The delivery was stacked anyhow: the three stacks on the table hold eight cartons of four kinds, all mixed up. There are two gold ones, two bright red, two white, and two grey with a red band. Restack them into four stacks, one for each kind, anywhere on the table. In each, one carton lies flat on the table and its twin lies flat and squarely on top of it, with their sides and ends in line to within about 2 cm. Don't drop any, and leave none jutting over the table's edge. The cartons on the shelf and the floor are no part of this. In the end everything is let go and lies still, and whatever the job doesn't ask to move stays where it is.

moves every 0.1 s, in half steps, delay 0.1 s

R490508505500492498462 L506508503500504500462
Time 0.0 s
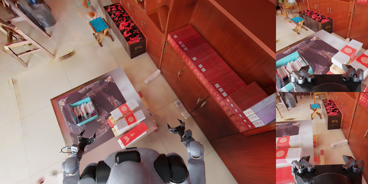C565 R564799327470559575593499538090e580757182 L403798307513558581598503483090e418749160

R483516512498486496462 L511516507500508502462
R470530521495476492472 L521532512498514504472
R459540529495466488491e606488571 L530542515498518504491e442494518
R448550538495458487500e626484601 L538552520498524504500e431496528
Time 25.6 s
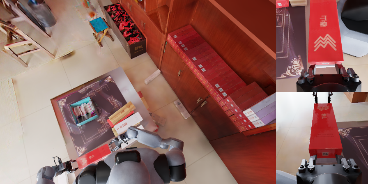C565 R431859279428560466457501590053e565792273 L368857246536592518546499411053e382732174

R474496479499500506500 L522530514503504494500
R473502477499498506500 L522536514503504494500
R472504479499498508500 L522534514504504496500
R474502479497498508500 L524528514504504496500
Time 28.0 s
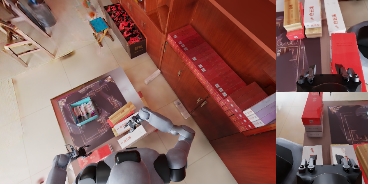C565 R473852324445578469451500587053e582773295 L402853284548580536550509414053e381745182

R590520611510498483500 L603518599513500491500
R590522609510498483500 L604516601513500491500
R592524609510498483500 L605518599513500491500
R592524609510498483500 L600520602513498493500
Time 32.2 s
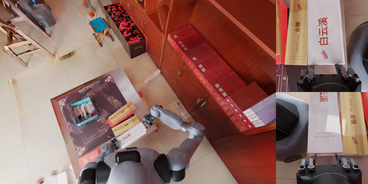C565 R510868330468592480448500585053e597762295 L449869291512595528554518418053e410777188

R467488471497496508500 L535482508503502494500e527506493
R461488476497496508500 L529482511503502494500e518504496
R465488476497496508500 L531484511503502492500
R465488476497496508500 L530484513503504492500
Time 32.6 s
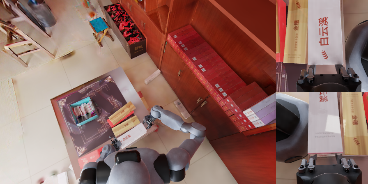C565 R510868329467592480448500585053e598762294 L449869290511596527554517418053e414777186

R463488476497494508500 L530484513503504492500
R463488476497494508500 L530484513505504493500
R463488476497496508500 L530484513505504493500
R463488476495496509500 L531484511503504492500
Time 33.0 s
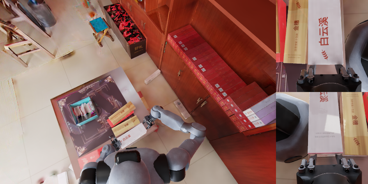C565 R510868329467592480448500585053e598762294 L449869290511595528554517418053e414777186

R463490476495496507500 L531484511503502492500
R463490478497496508500 L530484513505502493500
R463488478497496508500 L530484513505502493500
R463500474497494508500 L531494511503502492500
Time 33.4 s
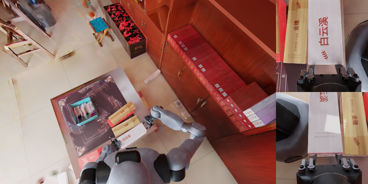C565 R510868329467592480448500585053e597762294 L449869290511595528554518418053e415777185

R463510474497494508500 L531502509503502492500
R461524472495494507500 L529516505503502494500e555510488
R461530470495494507500 L529524505503502494500e567510485
R461526470495494509500 L530522503501500492500
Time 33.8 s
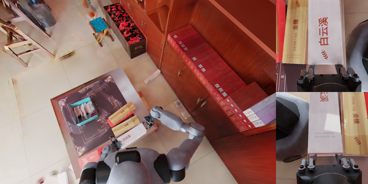C565 R510874329468593480447500585053e596764294 L450874290511595528555518418053e419778184

R461520472495496509500 L527516507503502492500
R461510474497496506500 L527508511503502494500
R463504476497496506500 L529502511503502494500e532508501
R476504486497498508500 L517500506503504494500e526502495
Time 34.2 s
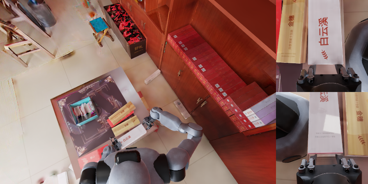C565 R509877329468592480446500584053e594765294 L449878290511595528555518418053e424779183

R491504493497498508500 L506502499503504492500
R504504502497498506500 L495502492501504494500
R515504508 L483504488
R519496512 L478494486
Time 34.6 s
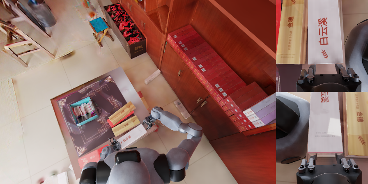C565 R511878329464591477445499583053e594765294 L448878288515594529553517417053e424777181

R520484514 L478486486
R510458517 L490458497
R498436516e519486494 L492438505
R479424549510500501500e509486505 L482424538506498495500
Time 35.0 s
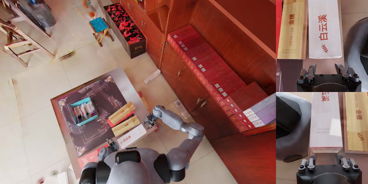C565 R513870333465591478445499584053e595763296 L446870288516594529554516417053e422777182

R466422574518498500500 L470422562507496493500e496514521
R451442604524496499500 L454446592509496493500e499536548
R439468621526494501500 L452470610509496489500
R435492628528496501500 L444496613509494489500
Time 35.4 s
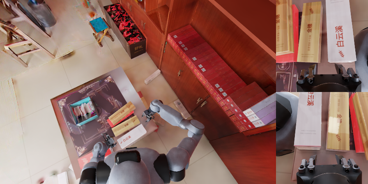C565 R504861351466593490442487581053e591761301 L440860303521592533556516419053e420781189

R444504631528498499500 L442506615509494491500
R443508627526498499500 L444512611507494491500
R444508629526498501500e417518533 L444510613507494489500
R452506612524500501500e426516524 L452510596507494491500
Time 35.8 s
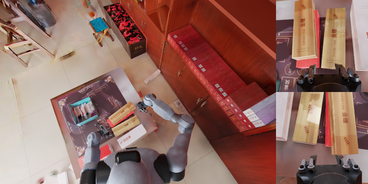C565 R490862380466593511440469574053e575763310 L428862329527587541561517422053e417789207

R458506595518502502500 L457510583505494493500
R473504569514502500500 L472508557503496494500
R483502550510502499500 L478506541e482502534
R496504523 L488506517e484498516
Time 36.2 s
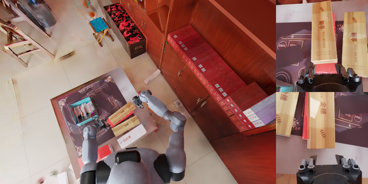C565 R485862392466592519441463571053e566764313 L423862340529585544563517424053e415791217

R497500508 L494504505
hold
hold
hold
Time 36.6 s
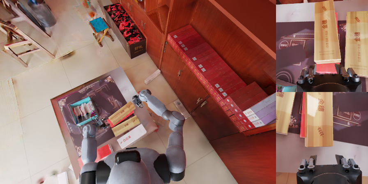C565 R484863393466592520441462571053e563764314 L422863341529585544563517424053e414791219

R498516502 L502516500
R500532502 L500532500502500498500
R502550496 L502548500
R504558496 L502558498
R497552490 L508550503e498502514
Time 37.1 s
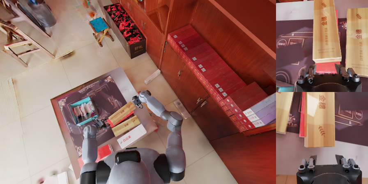C565 R483870394465592520440462571053e560766313 L422871341530584545563518424053e415792220

R493544487 L515542508e494502517
R484528480 L520526514
R477518476 L526516519
R471508475 L533506525
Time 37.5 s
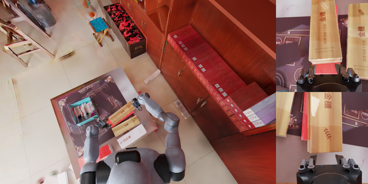C565 R481877391466592520441463571053e557768312 L426877344530585544563517424053e415792223

R463502472 L535502526
R463488470 L532484521e491498513
R463474470497496506500 L532468515e482496504
R465452457497496508500 L534444502502508498500
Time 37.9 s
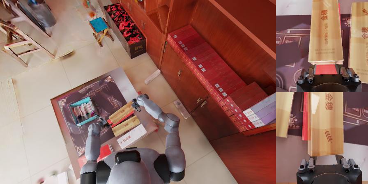C565 R483874390469593522442463572053e561768310 L426877344527587542564516425053e413792224

R470436449495498511500 L536422494502508500500
R479440416493500513500 L539426472499512506500
R490450386492502515500 L545438447495514511500
R498472367492504517500 L551458432493516511500
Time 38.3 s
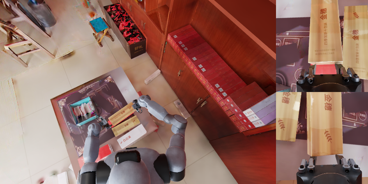C565 R488865376466592521448463577053e576768304 L429867334522591535559517421053e410790218

R498480365492504517500 L553470430493516511500e507492455
R493488376492502515500 L548482439495514509500e522498459
R491492394494500515500 L549486450497512506500
R481498418493498513500 L541494467498510504500
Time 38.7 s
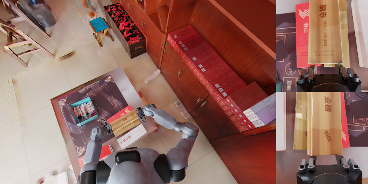C565 R494866358462590521454462580053e589770293 L432866321515595528551517416053e411789211

R477504436493498511500 L538500482500508500500e536508482
R465498457497496508500e500514480 L530496497502506498500e539510490
R467494469497496506500e495512488 L533490505503502492500
R459486474497494508500 L525488509503502494500
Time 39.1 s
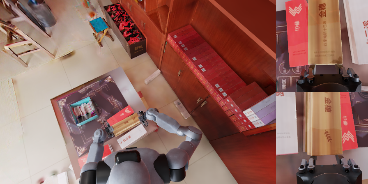C565 R496867355462590521455463581053e592770289 L433868318514595527549517415053e414789209

R459486474497494508500 L525488509504502496500
R459488474497494508500 L525488509504502496500
R459490474497494508500 L527488509503504494500
R461490474497494508500 L527486509503504494500
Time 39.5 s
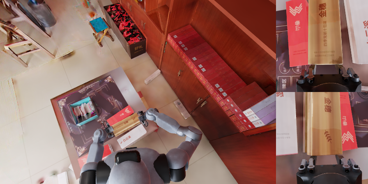C565 R495867355462590521455462581053e592771289 L433868318514595527549517415053e414789208

R461490474497494506500 L527488509503504494500
R459500472497494506500 L525498507503502494500
R457510470497494508500 L525508503503502494500
R456524467497494508500 L524522499502502496500
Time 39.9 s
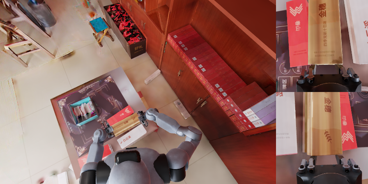C565 R495868355462590521456462581053e592771289 L432869319514595528549518415053e415789208

R458532466495494507500 L526528499501502494500e534510496
R460530468495494507500 L526526501501504494500e534510498
R461524470497492506500 L527520505503502494500
R461514472497494506500 L527512507503502494500
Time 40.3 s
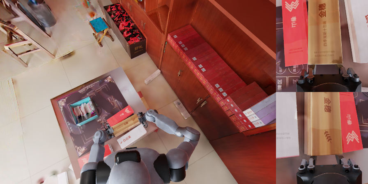C565 R495875354462590521455462581053e590773288 L432876317514595528549518415053e418790208

R461506472497494506500 L527506507501502494500
R476506482497494506500 L517502504501502494500
R493506493497494506500 L506500501503504494500
R506506499497496506500 L493500495504504496500
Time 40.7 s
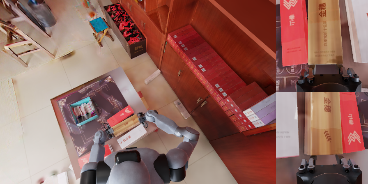C565 R494877354459589519454462580053e589773288 L432878317516595528549517414053e418790207

R519504506 L483500490
R523496510 L479492488
R524486514 L479482492
R513458511 L490458497
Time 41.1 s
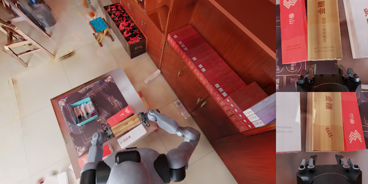C565 R498876355458589518454462580053e592772288 L429875315517595528548517414053e416788204

R505436506 L494440499
R487414493498500504500e523486491 L483416490
R475402477497498506500e523488487 L471402477
R446420444493496513500 L442420448504500504500
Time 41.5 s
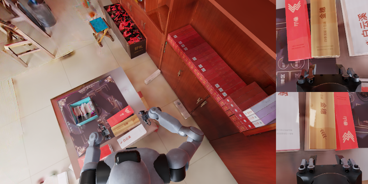C565 R496862353457589516454463581053e595770287 L426862312517595528549516414053e413784199

R425442418490494517500 L424442426506502503500
R414472397484492520500 L409470405
R412484397484492520500 L405482406504502504500
R412492397486492520500 L405492402505502506500
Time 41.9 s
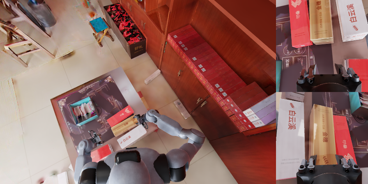C565 R481854335445583506456465582053e595772283 L410854296517593531546520414053e409772183

R412492395486492520500e476540462 L402494398
R412494393484492520500e471542459 L405492400502500504500
R410492395484494522500 L402496398e501422437
R413492399486494522500 L402498394500498504500e502424445
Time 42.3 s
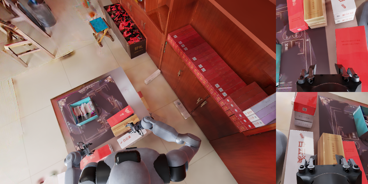C565 R462853314434575495456467584053e589780276 L393852276516593534545524414053e410758169

R414494393486494520500 L400498396503500506500
R414494393484494520500 L402498396
R416494394484494520500 L404498394500498504500
R428498411488496517500e459532456 L413496407502500504500
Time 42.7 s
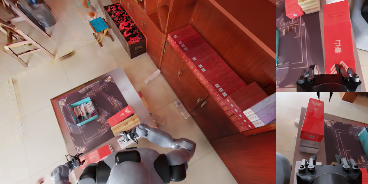C565 R442851291423562484457469585053e582787269 L372851255514592537543528414053e410746161

R437500420488496515500e461528458 L427498417e492460485
R456500446491498511500 L445498442e489468491
R472500465495498507500 L461498458500500502500
R488502481 L482498480
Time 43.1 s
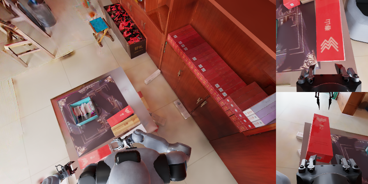C565 R434851281419555479458470585053e577790264 L363851244514592538542529414053e410741159

R495502492 L491500491
hold
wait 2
R500516500 L498516498
R500532500 L498532498
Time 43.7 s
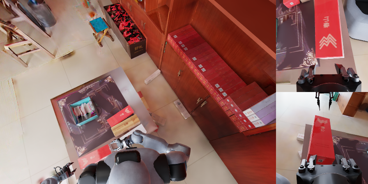C565 R433852280419554479458470585053e575791264 L362852244513592538542529414053e410741159

R502550498 L504548500
R500558498 L504556502
R493552495 L511550505e485514512
R489544491 L517540508e487506509
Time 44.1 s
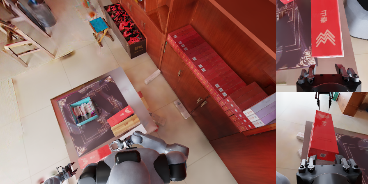C565 R433862280419555479458470585053e572792263 L362862245513591538543530415053e409745161

R478526486 L527526509
R474518485 L532516513
R472506485 L532506517
R474502485 L530500519
